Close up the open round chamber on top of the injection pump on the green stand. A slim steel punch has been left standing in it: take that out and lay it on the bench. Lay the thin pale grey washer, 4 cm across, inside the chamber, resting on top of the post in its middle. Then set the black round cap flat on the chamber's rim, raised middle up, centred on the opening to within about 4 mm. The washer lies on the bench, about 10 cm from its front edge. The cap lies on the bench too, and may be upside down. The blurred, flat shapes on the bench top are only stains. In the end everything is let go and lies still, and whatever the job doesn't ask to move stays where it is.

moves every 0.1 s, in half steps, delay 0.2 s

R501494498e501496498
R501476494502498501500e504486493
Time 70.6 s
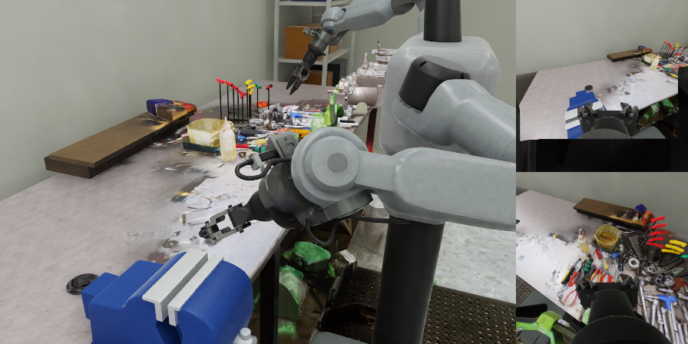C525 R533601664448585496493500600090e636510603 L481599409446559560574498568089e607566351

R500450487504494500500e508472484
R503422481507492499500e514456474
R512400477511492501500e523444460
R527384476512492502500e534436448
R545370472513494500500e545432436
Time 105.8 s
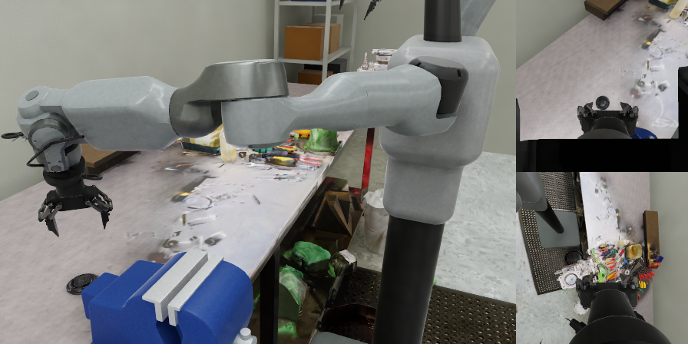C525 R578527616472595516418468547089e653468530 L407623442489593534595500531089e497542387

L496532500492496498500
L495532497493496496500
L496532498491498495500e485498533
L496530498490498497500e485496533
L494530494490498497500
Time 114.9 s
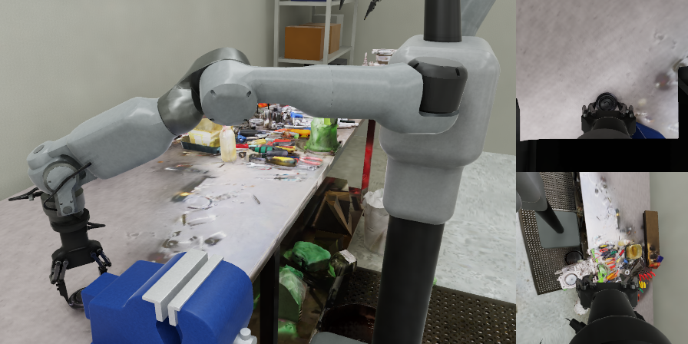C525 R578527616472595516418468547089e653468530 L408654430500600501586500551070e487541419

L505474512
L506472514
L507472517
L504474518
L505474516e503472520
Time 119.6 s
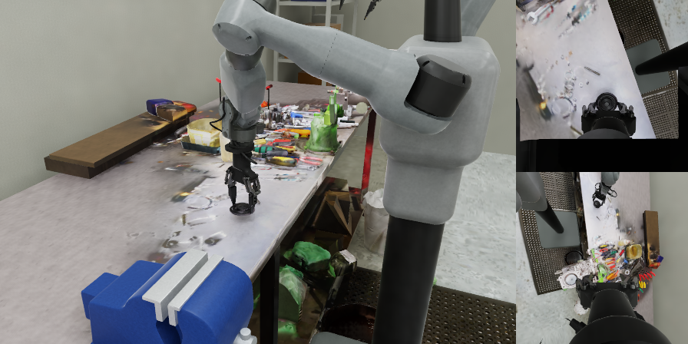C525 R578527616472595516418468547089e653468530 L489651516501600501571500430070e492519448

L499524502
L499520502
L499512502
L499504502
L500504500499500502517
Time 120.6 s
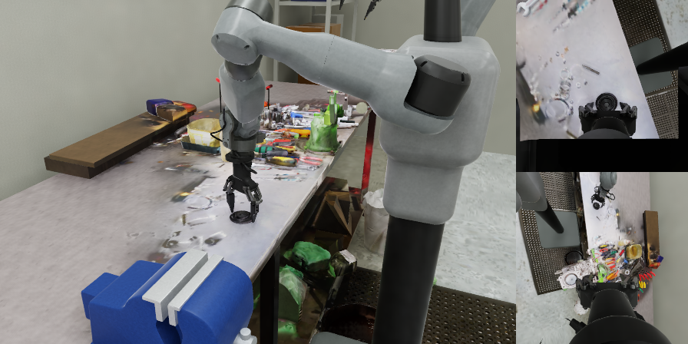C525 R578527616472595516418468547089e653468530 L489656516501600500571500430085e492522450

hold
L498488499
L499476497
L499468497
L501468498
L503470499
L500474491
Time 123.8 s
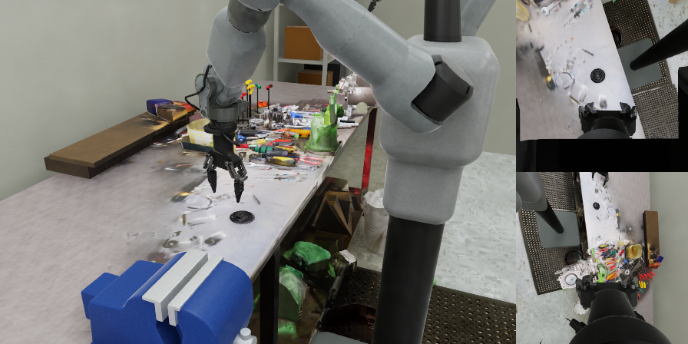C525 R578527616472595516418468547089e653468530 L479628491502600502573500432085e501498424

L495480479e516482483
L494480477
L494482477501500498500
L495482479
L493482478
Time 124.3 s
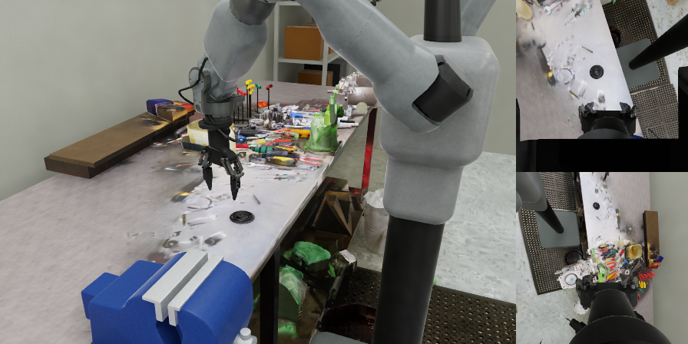C525 R578527616472595516418468547089e653468530 L477623485503600503574500433085e504495419

L495482479501498498500
L495482479
L495482479
L495482479
L495482479
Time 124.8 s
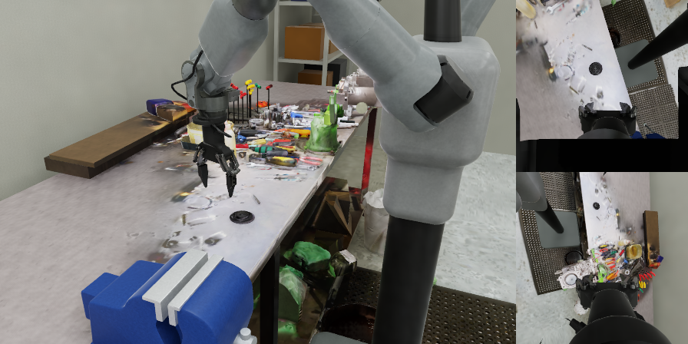C525 R578527616472595516418468547089e653468530 L475619480504600503575499433085e506493414

L495480479
L493480478501498498500
L493482478
L492482480
L492480482
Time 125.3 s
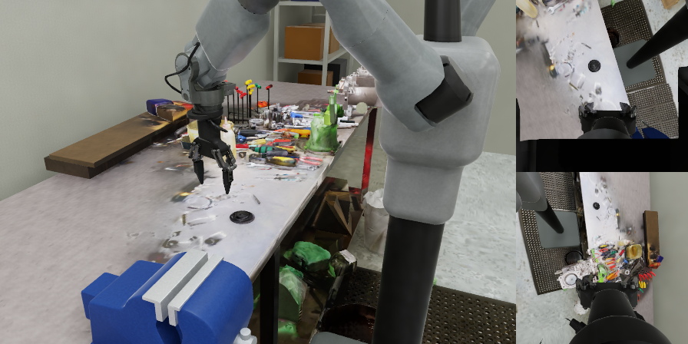C525 R578527616472595516418468547089e653468530 L474614475504600504575499434085e509491409

L492480480
L491482479503498499500
L491482479
L492480477
L492478480
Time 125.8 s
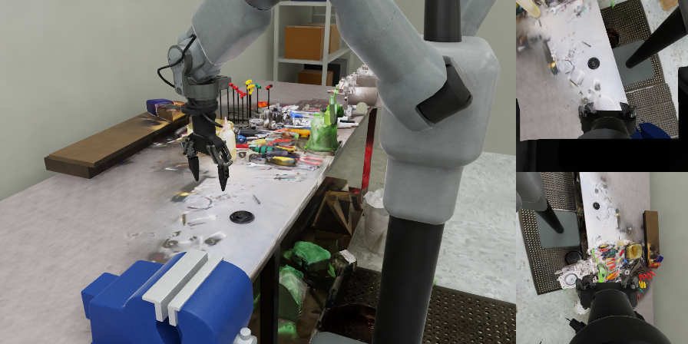C525 R578527616472595516418468547089e653468530 L472609469505600504575499434085e512490403

L491480479
L492482482
L496490491
L499496497
hold
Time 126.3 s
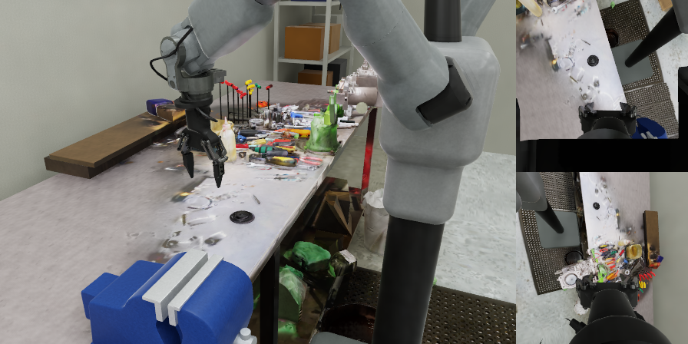C525 R578527616472595516418468547089e653468530 L470605464505600505576499435085e515489399

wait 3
R496502500499498497500e495498504
R484506500501498494500e484494509
R465512502504496488500e466488516
R446522503506494480500e449482523
R431534502509492475500e431478531
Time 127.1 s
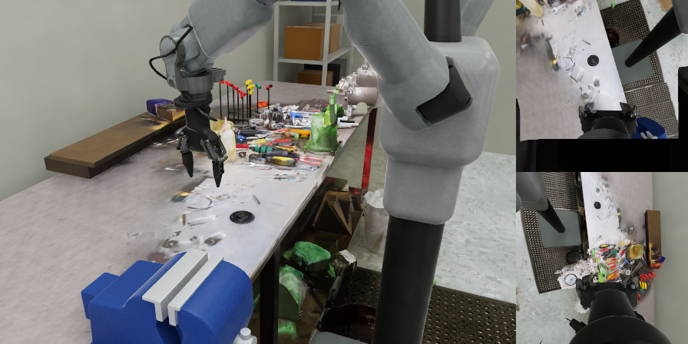C525 R576528616475595516416470546089e651467531 L470605464505600505576500435085e515489399

R413546497510488473500e417478537
R401560490510484469500e401482545
R389576486511482467500e386486553
R376594477511478467500e375496556
R372612464508474468500e366508560
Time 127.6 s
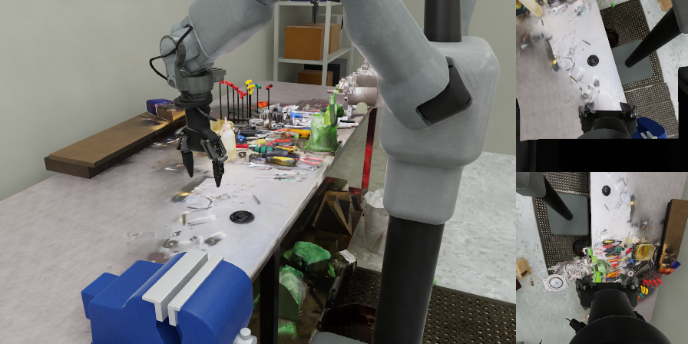C525 R557539615496597524408487536089e632463540 L470605464505600505576499435085e515489399

R369628448507470470500e361522562
R369644435505468473500e358536563
R373660414501468478500e355552563
R383672397498468483500e358568563
R394678380494466486500e364584559
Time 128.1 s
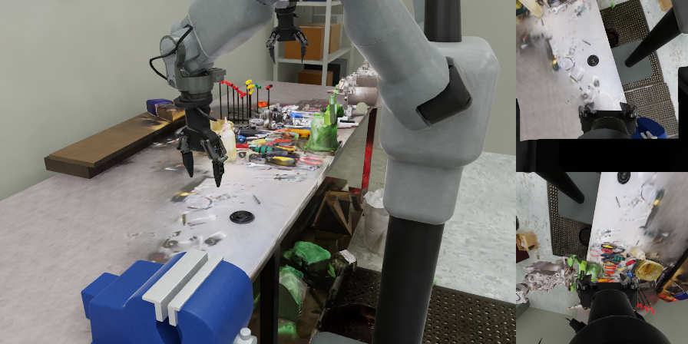C525 R524568604513593534401508514089e599468554 L470605464505600505576499435085e515489399

R408678363488468489500e372598557
R422674348483472493500e384608552
R436664339480476499500e396616547
R452650334477480501500e410622541
R465632336476484503500e425624535
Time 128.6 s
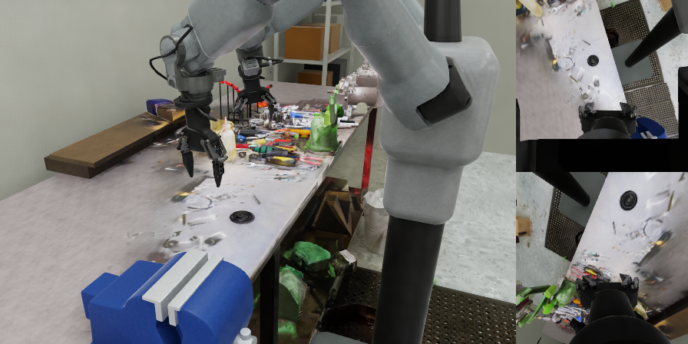C525 R499610573511594532402516487089e568489568 L470605464505600505576499435085e515489399

R473614343475490505500e438624528
R481598352473494504500e449620523
R486580368475498505500e461612518
R490564386478502504500e473600513
R494548404480502503500e482586508
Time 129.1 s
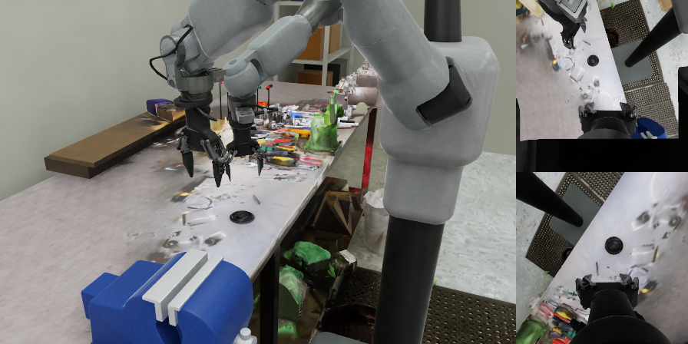C525 R491638535503599514404507475089e551518575 L470605464505600505576499435085e515489399

R494536426485504503500e487570507
R496524448487504502500e493552505
R495514470493502501500e496530503
R497506489e497514501
hold
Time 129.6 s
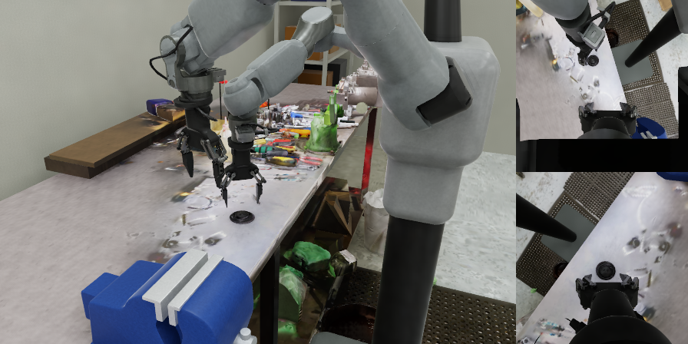C525 R489648516501600500403501476089e547536577 L470605464505600505576499435085e515489399

hold
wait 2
R500514500
R501524503
R503526504
R501522503
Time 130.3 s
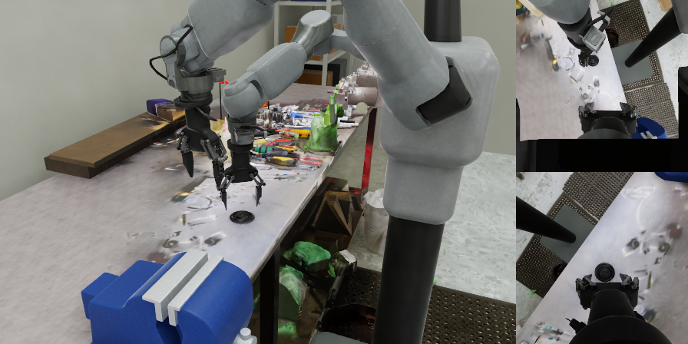C525 R489650515501600500403500477089e547538577 L470605464505600505576499435085e515489399

R499518502
R500514500
R500514500
R499514502
R499516502
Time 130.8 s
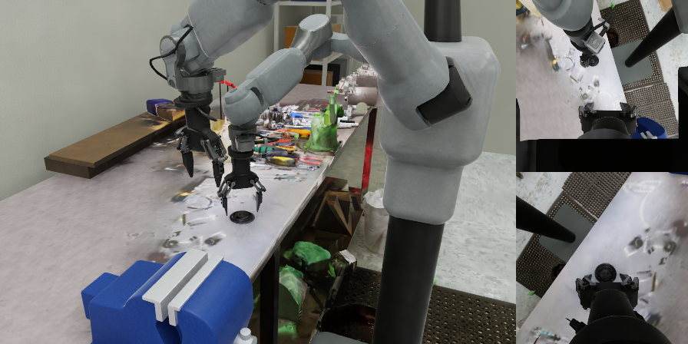C525 R489654515501600500403501477089e546541577 L470605464505600505576499435085e515489399

R500510500
R500506500
hold
hold
hold
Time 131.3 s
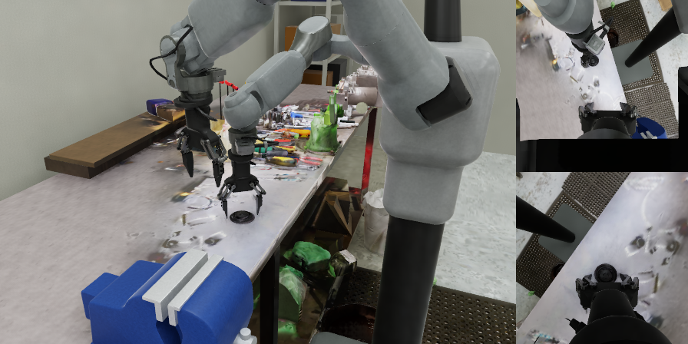C525 R489656515501600500403501477089e546542577 L470605464505600505576499435085e515489399

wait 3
R500500500500500500469
R500500500500500500469
R500500500500500500479
R503500499500500500487
R503500499500500500487
R502500501500500500487
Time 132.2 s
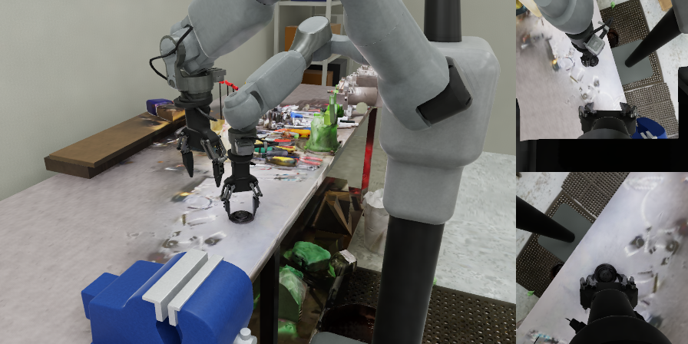C525 R489656515500600500403500477071e546541577 L470605464505600505576499435085e515489399

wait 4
R502486501
R502472501
R518438517
R539410534
R555406550501504503490
R565416557502506501490
R571422558500506500490e578422549
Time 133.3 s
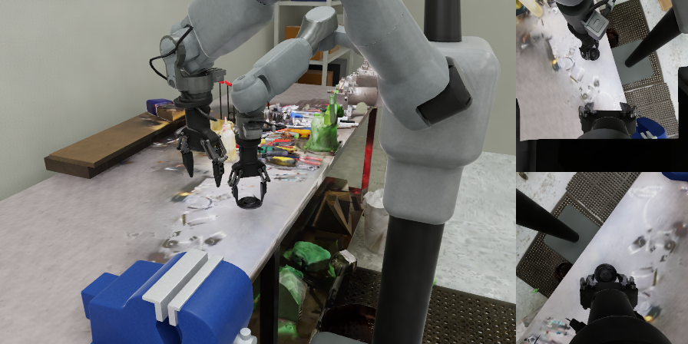C525 R497642521501600500403501477071e554532584 L470605464505600505576499435085e515489399

R568422559502506501490e586416543
R567420565504506502490
R571420563502506501490
R571422563502506501490e608434530
R570422560502506501490e613430522
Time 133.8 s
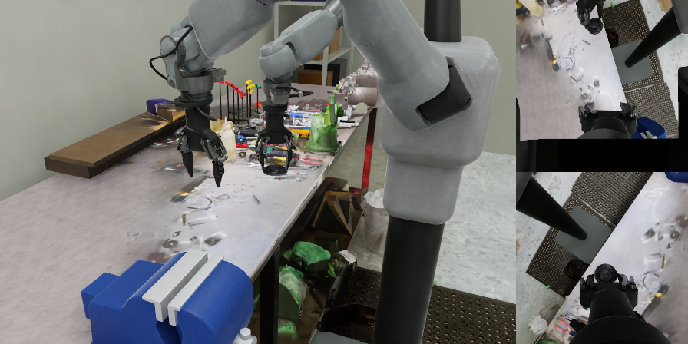C525 R517624536503600502402503481071e575516596 L470605464505600505576499435085e515489399

R566420563503506504490
R567422561503506504490
R569422557501508503490e629464510
R570422555501510503490e632466500
R570418560503512504490
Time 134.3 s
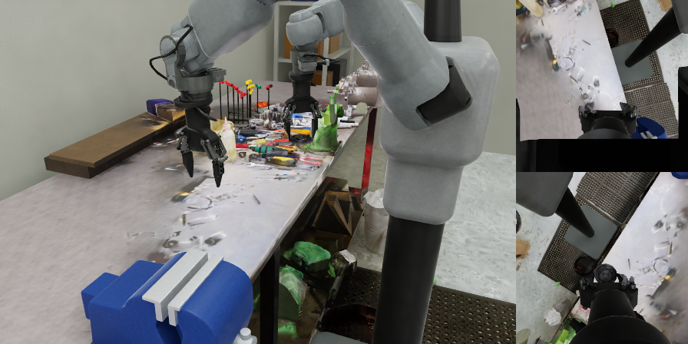C525 R537606550504600503401504486071e604506601 L470605464505600505576499435085e515489399

R568420555500512504490
R565422553500514504490e634480474
R566422551500514504490e641434430
R568416559503518506490
R570414560505522507490
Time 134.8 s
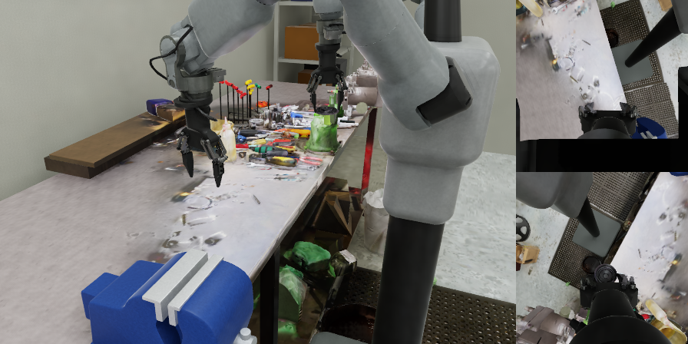C525 R555590562506600502400506494071e632501598 L470605464505600505576499435085e515489399

R574414557504522505490e622420347
R575412560506524506490e600416320
R574412565509528505490
R576412561507530504490
R579414560505530503490e497432288
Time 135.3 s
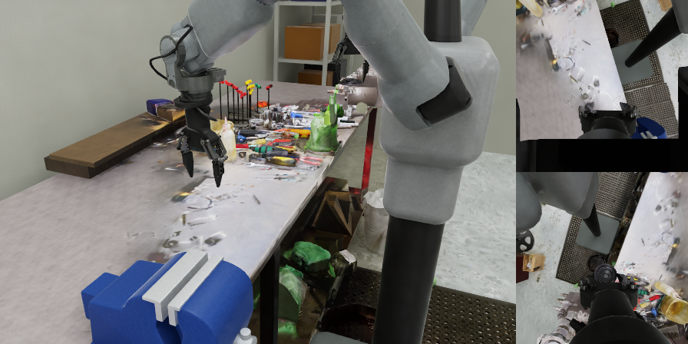C525 R574571574504600501400504509071e660483565 L470605464505600505576499435085e515489399

R583414562506530501490e455436290
R569432562506532501490
R558450561506532501490
R551462554503526499490
R535472537503518499490
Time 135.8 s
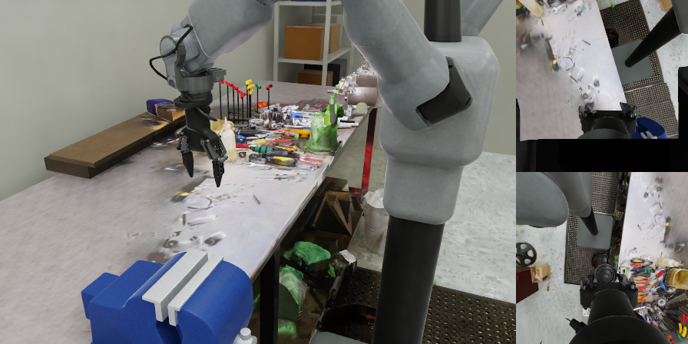C525 R593553588501600501406501533071e656469523 L470605464505600505576499435085e515489399

R531480544503520499490
R531484553499524502490
R532484555499524502490
R521490536500516500490
R514492530500512500490
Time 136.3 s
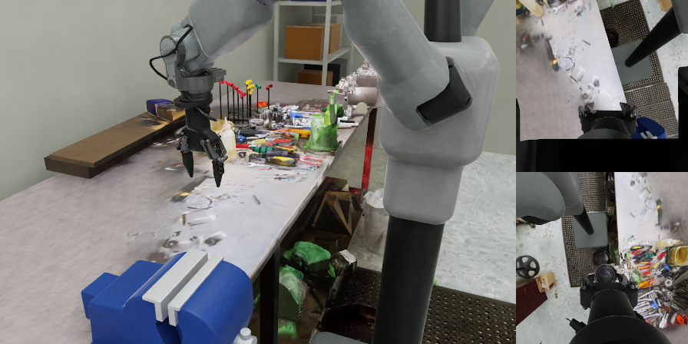C525 R602548600501600500414501550071e645465519 L470605464505600505576499435085e515489399

R514494530499514502490
R514494530499514502490
R510494524500510500490
R508494520500508500490
R507494517502506501490
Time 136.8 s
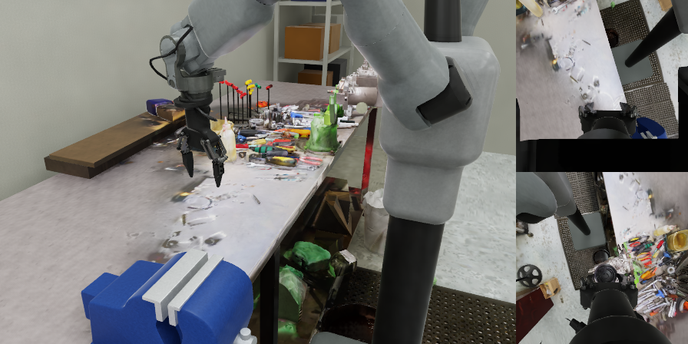C525 R605547606500600500419501559071e641463522 L470605464505600505576499435085e515489399

R508496515502506501490
R505494516500506500490
R505494516500506500490
R504496514e502500510
R502496508e508502506
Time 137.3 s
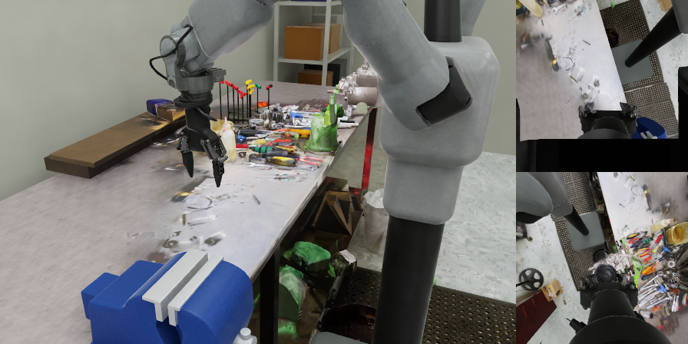C525 R607547609500600499423501563071e639463524 L470605464505600505576499435085e515489399

R500496504
R499496502
R499496502
R499496502
R499496502
R499496502
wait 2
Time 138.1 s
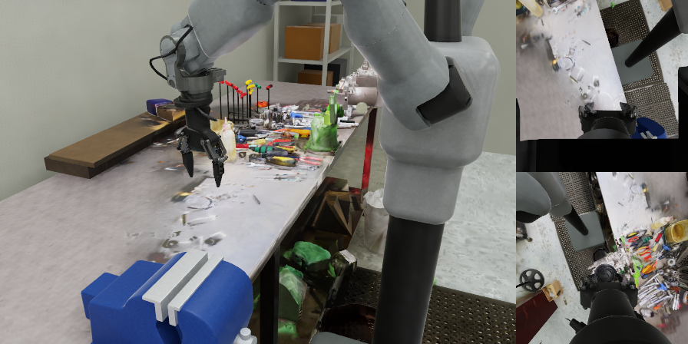C525 R608547610500600499423501564071e639463525 L470605464505600505576499435085e515489399

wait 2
R498520499
R498542499
R502542496e542512518
R503530495e551516523
R494516494
R496508498
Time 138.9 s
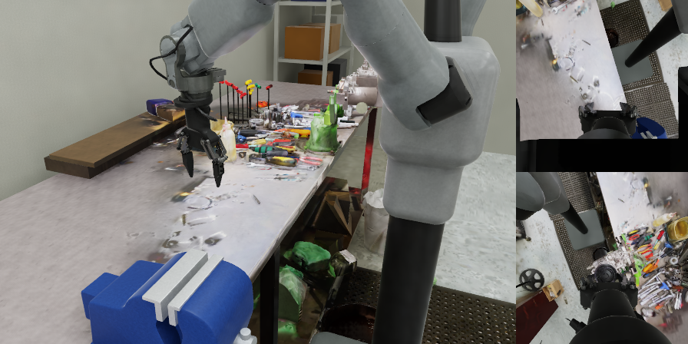C525 R608552611501600500424501565071e642463526 L470605464505600505576499435085e515489399

R499504502499500502514
R500502500500500500513
R500502500500500500510
hold
hold
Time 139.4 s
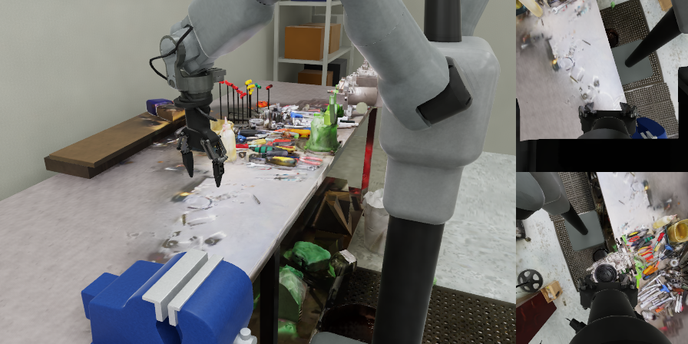C525 R608553610500600499423501564082e645464528 L470605464505600505576499435085e515489399

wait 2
R503472504503500504500
R505444507504500505500
R515422526517500516506
R524418540527500526506e585538464
R520448526519502519500e569532478
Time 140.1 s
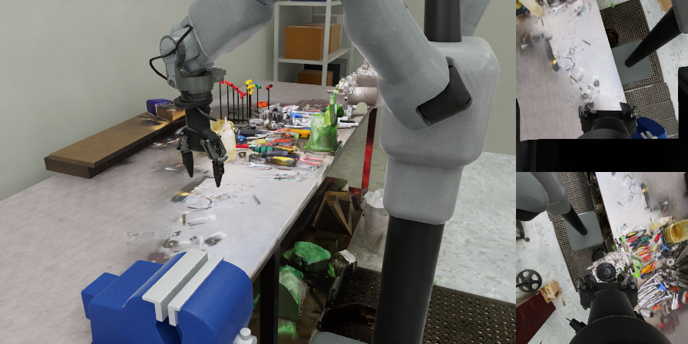C525 R609545612496600504423494563085e648466526 L470605464505600505576499435085e515489399

R503482506507500508500
R498498499
hold
hold
hold
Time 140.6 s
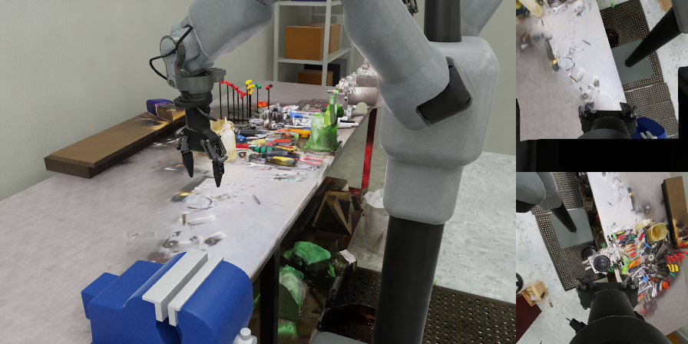C525 R611538616488598512424483563088e657470522 L470605464505600505576499435085e515489399

hold
hold
hold
hold
hold
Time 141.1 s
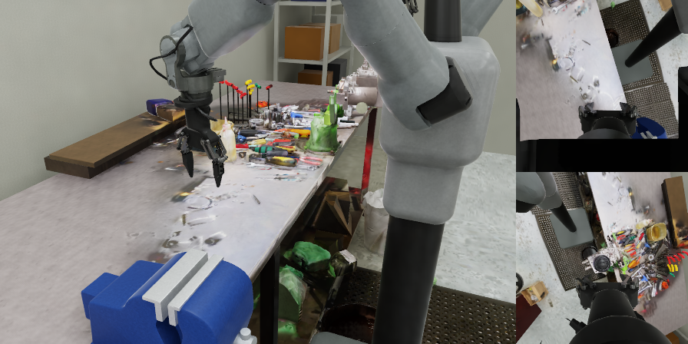C525 R611538615488598512424483563088e657470522 L470605464505600505576499435085e515489399

hold
hold
hold
hold
hold
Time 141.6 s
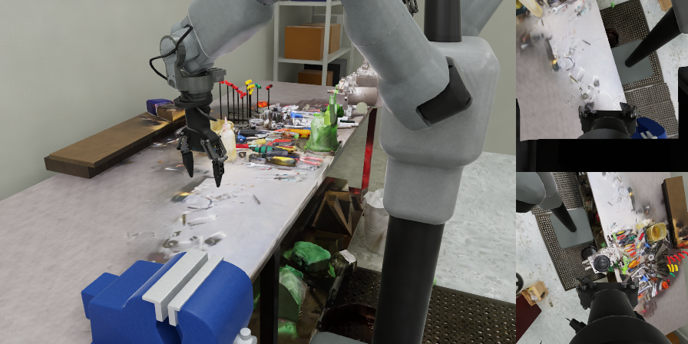C525 R611538615488598512424483563088e657470522 L470605464505600505576499435085e515489399

done
